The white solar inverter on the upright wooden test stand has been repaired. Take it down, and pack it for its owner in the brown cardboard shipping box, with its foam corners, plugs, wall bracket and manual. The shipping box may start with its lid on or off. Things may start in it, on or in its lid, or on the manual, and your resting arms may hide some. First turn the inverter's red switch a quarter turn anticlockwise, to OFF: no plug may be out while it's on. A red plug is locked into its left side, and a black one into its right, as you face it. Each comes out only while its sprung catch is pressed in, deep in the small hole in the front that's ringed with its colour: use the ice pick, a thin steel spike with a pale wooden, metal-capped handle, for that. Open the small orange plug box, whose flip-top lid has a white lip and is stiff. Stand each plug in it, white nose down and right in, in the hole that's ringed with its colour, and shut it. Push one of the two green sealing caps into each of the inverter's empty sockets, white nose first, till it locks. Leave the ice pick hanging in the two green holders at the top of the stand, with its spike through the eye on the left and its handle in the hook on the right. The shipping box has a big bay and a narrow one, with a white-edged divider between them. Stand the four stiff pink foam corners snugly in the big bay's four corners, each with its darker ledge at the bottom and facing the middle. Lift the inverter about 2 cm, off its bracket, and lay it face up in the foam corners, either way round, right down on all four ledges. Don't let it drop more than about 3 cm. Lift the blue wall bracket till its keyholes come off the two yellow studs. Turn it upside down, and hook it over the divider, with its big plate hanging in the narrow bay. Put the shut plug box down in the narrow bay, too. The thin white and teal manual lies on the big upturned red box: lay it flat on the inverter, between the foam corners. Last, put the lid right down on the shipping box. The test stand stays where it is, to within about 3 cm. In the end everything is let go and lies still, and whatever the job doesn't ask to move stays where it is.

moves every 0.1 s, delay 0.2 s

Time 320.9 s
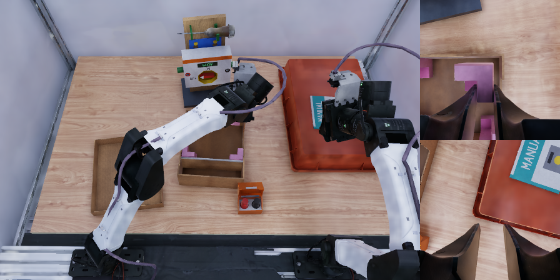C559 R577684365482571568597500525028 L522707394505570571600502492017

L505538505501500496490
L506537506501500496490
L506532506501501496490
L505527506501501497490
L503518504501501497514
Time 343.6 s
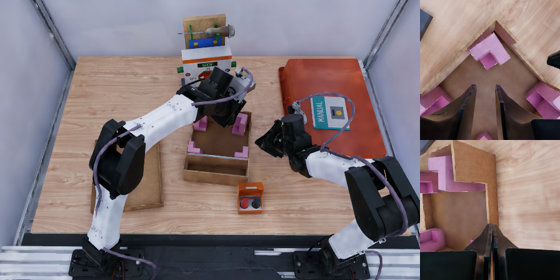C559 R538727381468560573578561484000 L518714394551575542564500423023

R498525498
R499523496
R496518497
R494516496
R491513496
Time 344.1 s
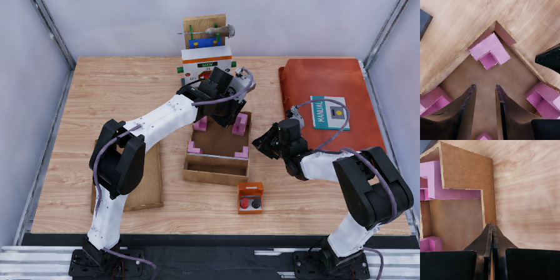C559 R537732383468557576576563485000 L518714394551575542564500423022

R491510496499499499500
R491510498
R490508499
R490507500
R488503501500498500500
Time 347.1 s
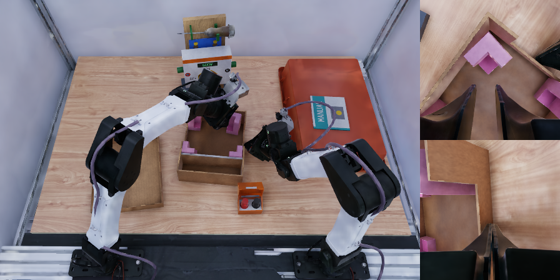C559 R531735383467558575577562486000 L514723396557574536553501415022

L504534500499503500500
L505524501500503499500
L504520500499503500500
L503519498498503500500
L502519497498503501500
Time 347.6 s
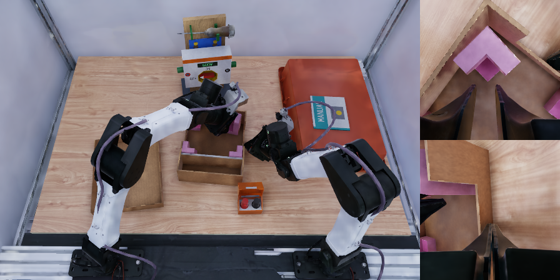C559 R531735383467558575577562486000 L515730397557573537552501415022

L505519497497500501500
L509519498497497501500
L512517497497495501500
L515511498498493501500
L515505500499493500500
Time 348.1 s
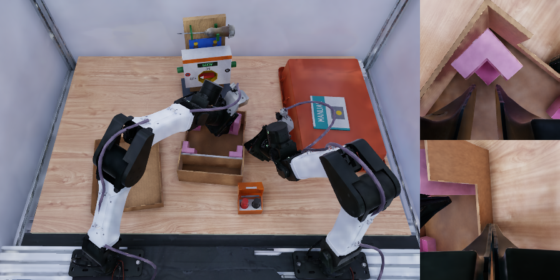C559 R531735383467558575577562486000 L515733396557574536553500415022

L514502504500492500500
L513501507500491499500
L513500508501491499500
L512500507501493499500
L512500507501495500500
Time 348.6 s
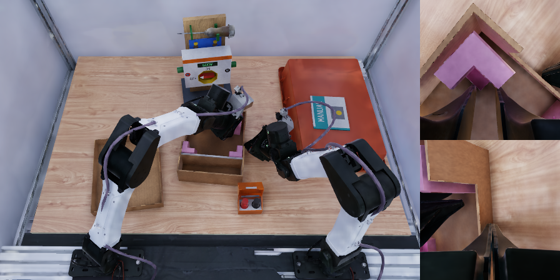C559 R531735383467558575577562486000 L519735396554575539559499419022

L510500507501497500500
L508500507
L506502504
L505502503
L505503502
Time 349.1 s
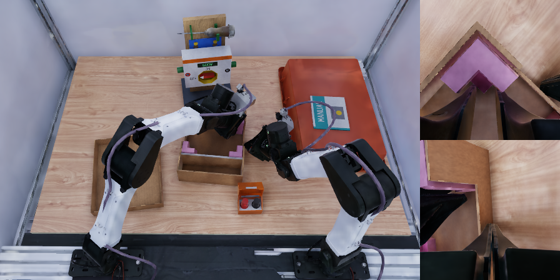C559 R531735383467558575577562486000 L521734397553574541561500421022

L505503502
L504503501
L502502500
L502502499
L502502498
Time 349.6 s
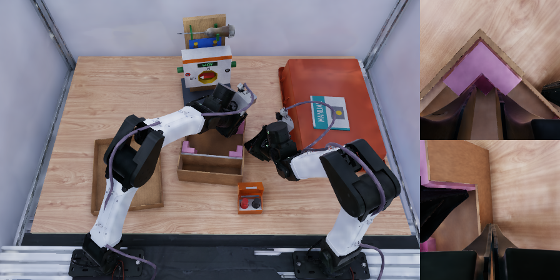C559 R531735383467558575577562486000 L521734398552574542563501422022

L501501498
L501501498
L501501498
L501501498
L501501498
L501501498
L501501498
R505496497 L496500495
R510492495 L492499492
R514472490 L490479491
R518452486 L488457489
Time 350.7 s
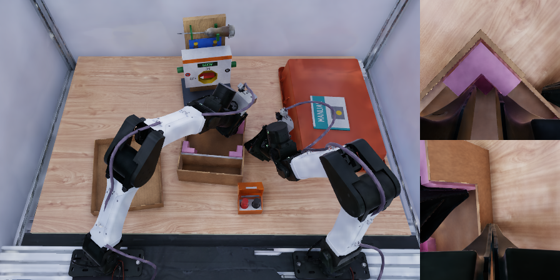C559 R531735383467557575577563486000 L521734398552574542563501422022

R524442480500498496500 L489432495502500500500
R529444477498496491500 L489414498505500500500
R523472480495496490500 L492424503507500499507
R527488479494494484500 L489442505512501503507
R531499476493492479500 L483464506515501508505
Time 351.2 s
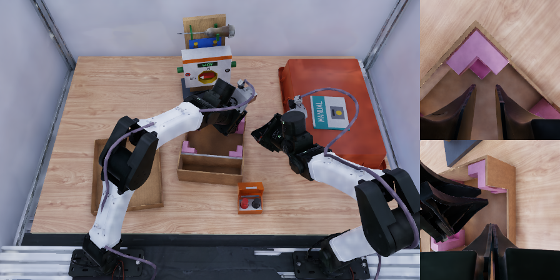C559 R536709381465549580576565493000 L521721396552575541562500422024

R531501477494492479500 L482477507514501510500
R533485480498490478500 L480477510518501512507
R534479481500489477500 L479473513521501512507
R531485482499490479500 L480471513521501510505
R533485480499489478500 L482466516523502510507
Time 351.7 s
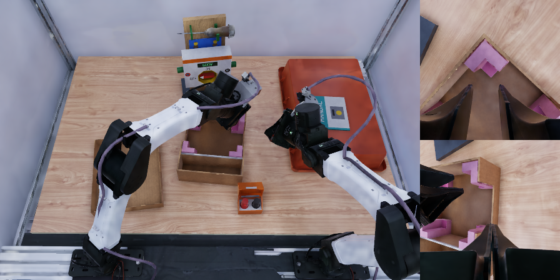C559 R546704377470556577587549499000 L519717397546574549559515421035

R534486477498488477500 L482463519526502510506
R531489479497489480500 L483465518523501509505
R532483478499489479500 L482465518524501509507
R533482477499488478500 L482463520526501509507
R529487478498489480500 L482465517523501508505
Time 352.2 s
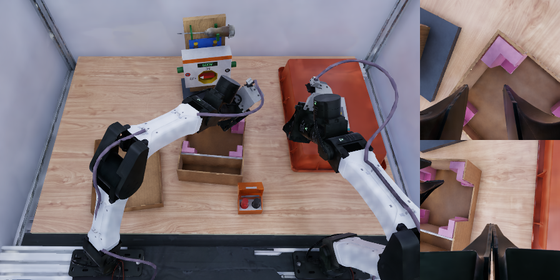C559 R556695374475558577595529509000 L517714399541569560552537423043

R531483479498489479500 L483463518525501509507
R532482478498488478500 L484460519526501509506
R528487479497489480500 L484461517524500508505
R520493481497492486500 L483460518526500509507
R510502483496494491500 L482457519528501510507
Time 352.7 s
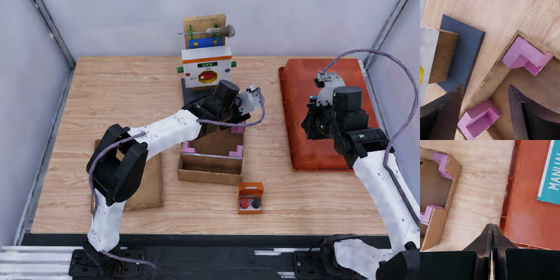C559 R567685371480560578598507520000 L514711403537560571542557430053

R504508486495496495500 L480455520531501511511
R503507489496497497500 L480453521533501512507
R503505491496498498500 L480450521534501512511
R503505491496498498500 L481447521535502512507
R503504492497499498500 L480446521535501512509
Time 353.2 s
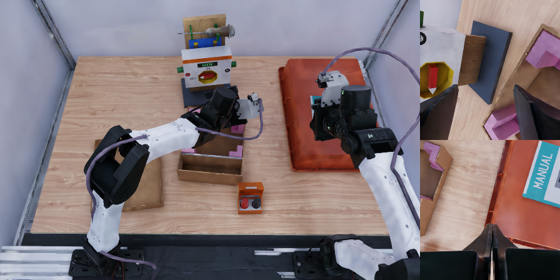C559 R569685369480562576597501524000 L511708408534545582528579445068

R502502495 L479446521535501511505
R501500497 L476447521535500511500
L474451521534500512500
L472456522533499513500
L473462522530499512500
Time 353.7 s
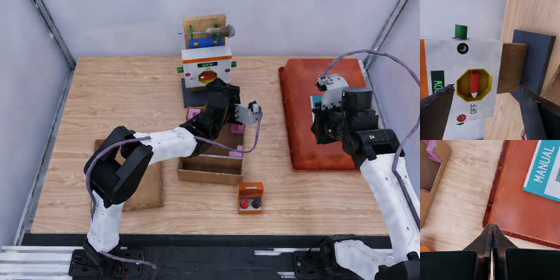C559 R570685367481564574597500525000 L510698412537521591512596473076

L478473516523499510500
L482482514516499507500
L485486512510498504500
L485488513507498503500
L485490515506497502500
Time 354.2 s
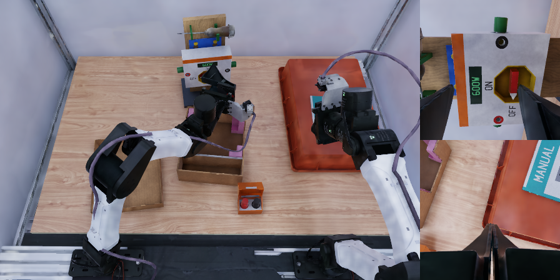C559 R570685367481564574597500525000 L507691417537503593502600496076

L485488516505497501500
L485485518506497500500
L486482515506497499500
L486482512505497499500
L487483510505497499500
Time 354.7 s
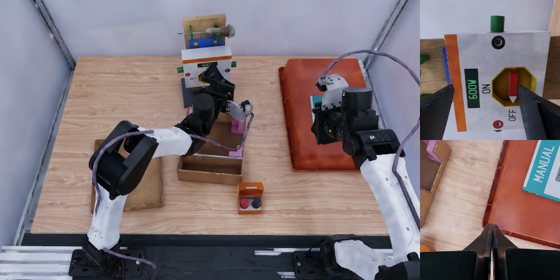C559 R570685367481564574597500525000 L506692420538503593499600497076

L488484508505497499500
L487484509505497499500
L487485508504497499500
L488486508504497499500
L492489505503498499500
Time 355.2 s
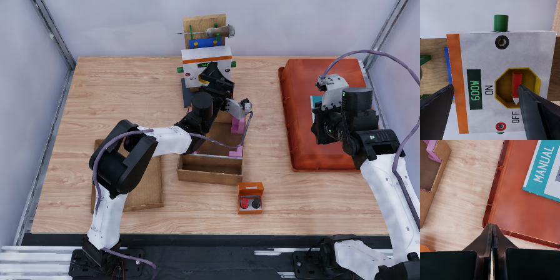C559 R570685367481564574597500525000 L505691422537501593499600499076

L497492501
L500495499
L500497499
L500498499
L500498499
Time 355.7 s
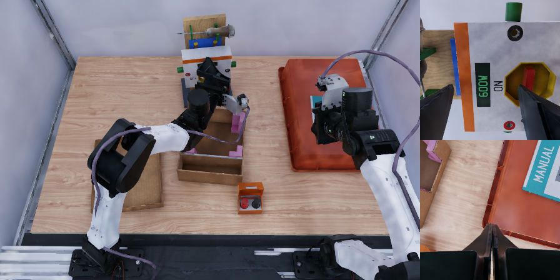C559 R570685367481564575597500525000 L503689423536499593500600501076

L500498499
L500498499
L500498499
L500498499
L500498499
L500498499
L500498499
L500498499
L499498502
L498498506
L499499505
L499499508
L498502510
L498504510
L498507511
L498511511497500502500
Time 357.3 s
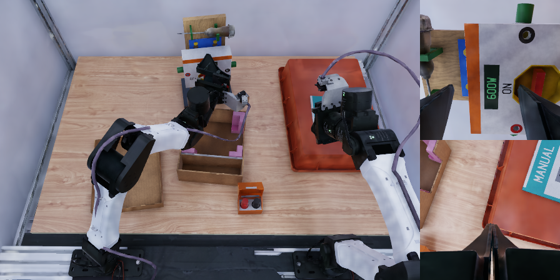C559 R570686367481564575597500525000 L502685425535496593501600504076

L498511511497500502500
L498511511497500502500
L498511510
L498511510
L498511510
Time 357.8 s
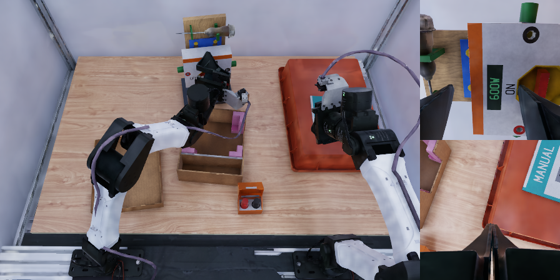C559 R570686367481564574597500525000 L503685425535497593501600503076

L497511510
L497511509
L497511509
L497511509
L497511509
L497511509
L497511509
L497511509
L497511509
L498511502
L499511495
L501512486
L502513480
L501512476
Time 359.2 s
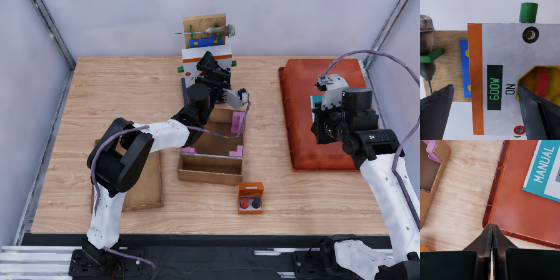C559 R570686367481564574597500525000 L503685425536497593501600503076

L504505479
L501500489
L498498499
L495502505
L495503507
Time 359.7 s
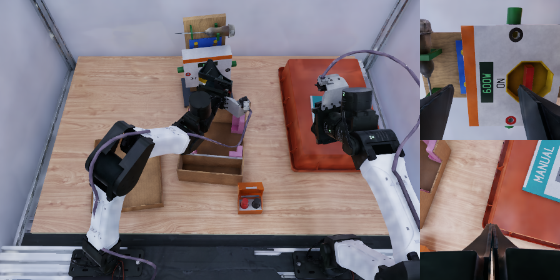C559 R570686367481564574597500525000 L504687420536499593500600501076

L496503509
L495502512
L496504512
L498508509
L500514506497500502500
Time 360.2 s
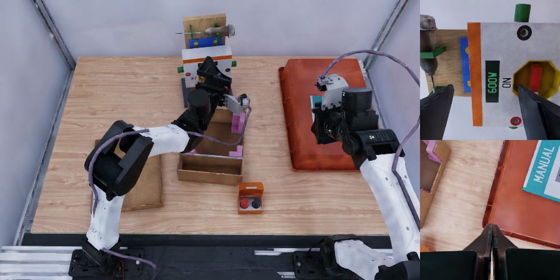C559 R570686367481564574597500525000 L503685422535496594501600503076

L501516505496500502500
L501517505496500502500
L501517505496500502500
L501517504496500502500
L501517503496500502500
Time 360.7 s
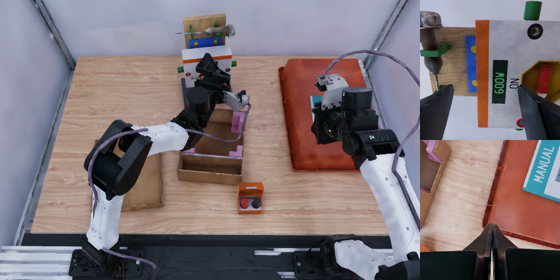C559 R570686367481564574597500525000 L502684423535496594502600504076

L500512502497500501500
L500504501
hold
L500497500
L500497500
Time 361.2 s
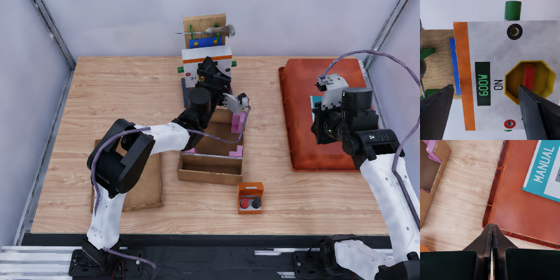C559 R570686367481564574597500525000 L502689423535501594499600500076

L500497500
L500497500
L500497500
L500497500
L500497500
L500498500
L500498499
L499499503
L499499506
L499499506
L499502507
L500506507
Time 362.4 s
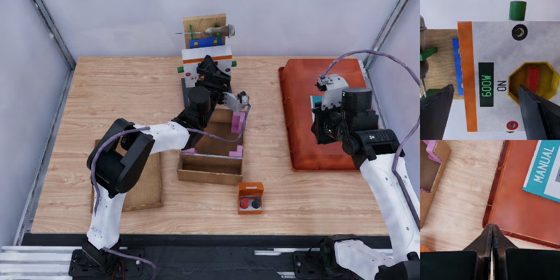C559 R570686367481564574597500525000 L502687425534499594501600501076

L501508506
L501507507
L500506508
L500506507
L500507505
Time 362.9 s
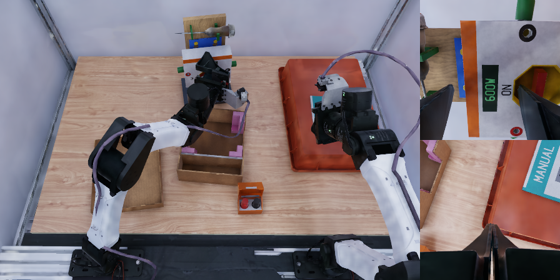C559 R570686367481564574597500525000 L502686427534498594501600502076

L501510502498500503500
L502510501498500503500
L502510501498500503500
L501509500498500502500
L501508500
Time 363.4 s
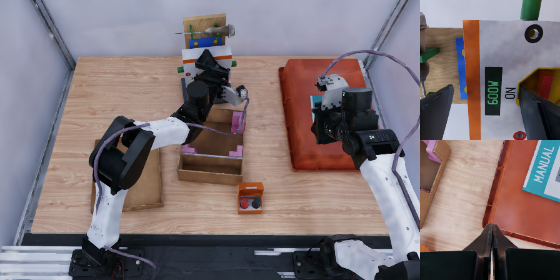C559 R570686367481564574597500525000 L502686428534497594502600502076

L501505500
L501504499
L501502499
hold
hold
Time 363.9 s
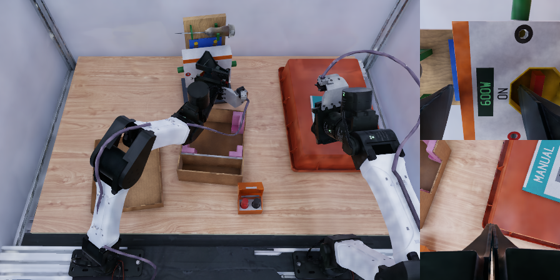C559 R570686367481564574597500525000 L502688428534499594500600501076

hold
L500498499501500500460
L499497500501500500460
L499493500501500500460
L500490499501500500460
L500487499501500500460
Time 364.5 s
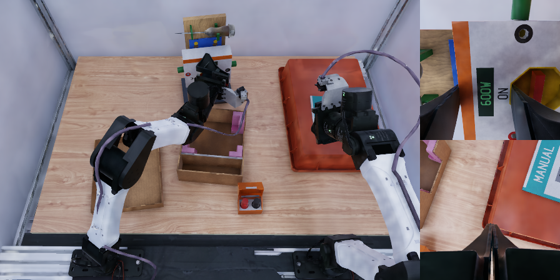C559 R570686367481564574597500525000 L502688428534499594500600501057

L500483499501500499460
L499479499
L499476499
L499476499
L499476499
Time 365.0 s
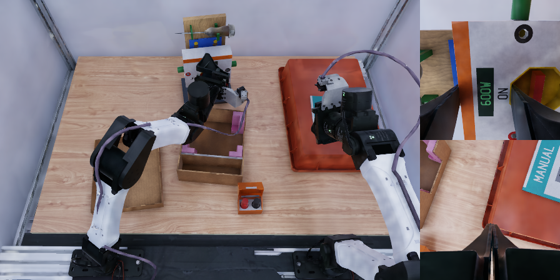C559 R570686367481564574597500525000 L502688429534500594499600500057

L499477498
L499477498
L499477498503501498490
L499477498503501498490
L499477497503501498490
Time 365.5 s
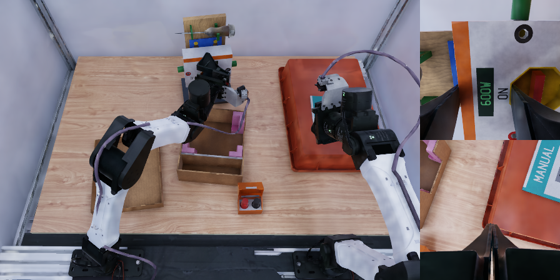C559 R570686367481564574597500525000 L502688429534501594499600499057

L499478497503501498490
L499479498504501498490
L499480499505500497490
L499481499505500496490
L499481499505500496490
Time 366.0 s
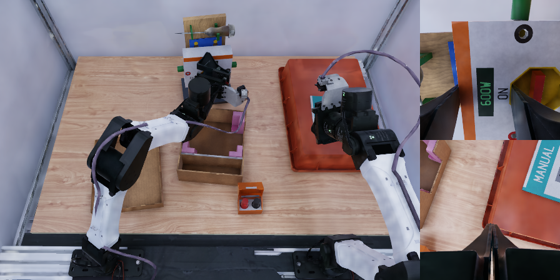C559 R570686367481564574597500525000 L502687428535505594497600496057

L499481499505500496490
L499481499505500496490
L499482500505500497490
L499483500505500497490
L499483500505500497490
L499484500505500497490
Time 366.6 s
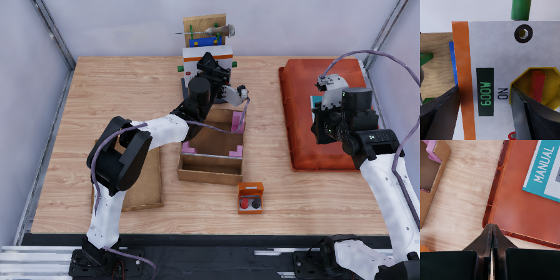C559 R570686367481564574597500525000 L502687428535504594497600496057

L499485500505500497490
L500486500504500498490
L500492500503500499490
L501498500
L501503501
L501510501498499502490
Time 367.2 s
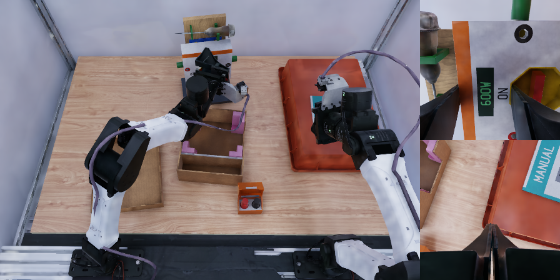C559 R570686367481564574597500525000 L502680428535497594502600503057

L501513501497499503490
L501513501497499503490
L501513501497499503490
L501513502497499503490
L500512502497499503490
L500512502497500502490
L501511502497500502490
L501511501497500501490
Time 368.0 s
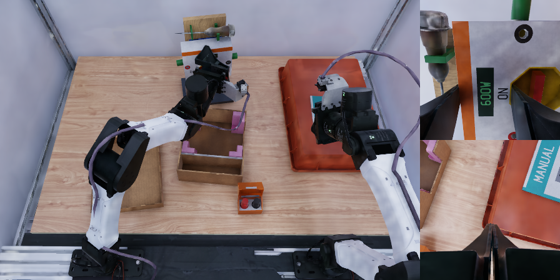C559 R570686367481564574597500525000 L502679428535496594501600503057

L501510501
L501509501
L500507501
L501506501
L500506501
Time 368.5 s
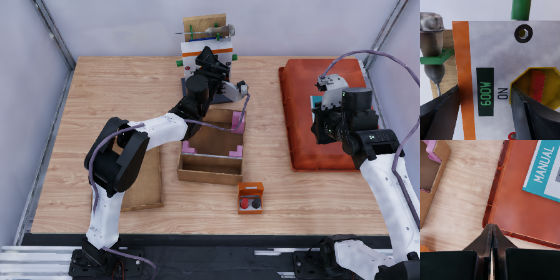C559 R570686367481564574597500525000 L502681428535498594500600502057

L501505501
L500502500
hold
hold
L500498500
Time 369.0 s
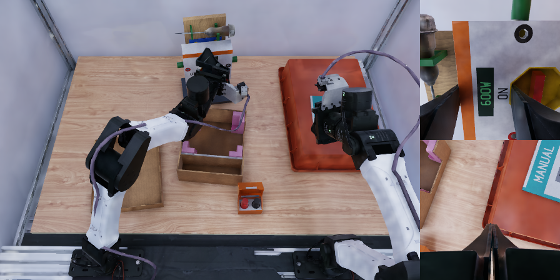C559 R570686367481564574597500525000 L502683428535499594500600501057

hold
L500497494
L501496488
L502496481
L504496473
L505494467498502499490
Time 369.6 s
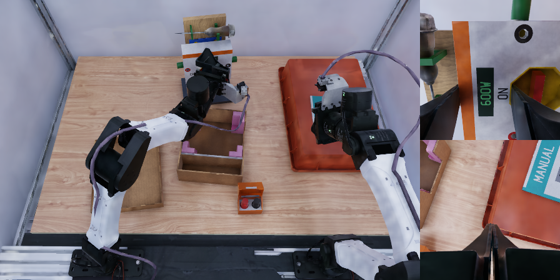C559 R570686367481564574597500525000 L502683428534500594500600500057

L505490464495503499490
L502486469488504498490
L500483473482504497490
L498488476477504498490
L500495478473505498490
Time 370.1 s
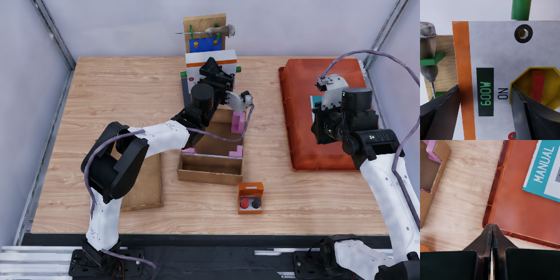C559 R570686367481564574597500525000 L504683419537508593500600491057

L504502478471506498490
L504507477469507499490
L502512475468508499490
L500512473468507499490
L499513472468507499490
